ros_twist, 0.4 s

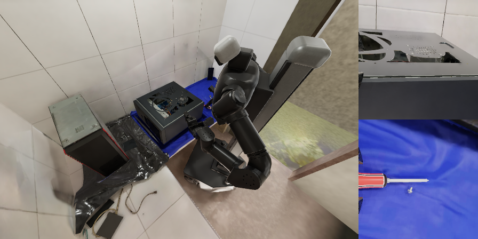R 194 -309 23, 52 -10 -85, -20 -98 0, 41. L 265 96 233, 68 -65 -33, -33 13 -93, 25. Camera 15 706 944, 29 -58 -76, -89 -45 1

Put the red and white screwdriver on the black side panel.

right_twist: {linear: {x: 0.013, y: -0.003, z: -0.020}, angular: {x: 0.00, y: 0.00, z: 0.01}}
right_gripper: {position: 0.000}
left_twist: {linear: {x: 0.000, y: 0.000, z: 0.000}, angular: {x: 0.00, y: 0.00, z: 0.00}}
left_gripper: {position: 0.024}
